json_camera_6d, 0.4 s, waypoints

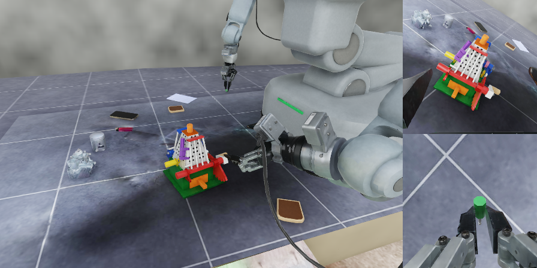R 147 -255 1442, -3 87 49, -92 -22 33, 12. L 85 16 621, -63 -11 77, 61 -68 40, 101. Camera 584, 0 -88 -48
{"right": {"position": [0.147, -0.255, 1.442], "rotation": [-0.395, 0.440, -0.806, -0.918, -0.221, 0.329], "gripper": 0.012}, "left": {"position": [0.085, 0.016, 0.621], "rotation": [-0.478, -0.725, -0.497, 0.613, -0.680, 0.403], "gripper": 0.101}}

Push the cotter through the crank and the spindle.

{"right": {"position": [0.127, -0.185, 1.296], "rotation": [-0.434, 0.134, -0.891, -0.889, -0.224, 0.400], "gripper": 0.000}, "left": {"position": [0.085, 0.016, 0.621], "rotation": [-0.478, -0.725, -0.496, 0.612, -0.680, 0.404], "gripper": 0.101}}
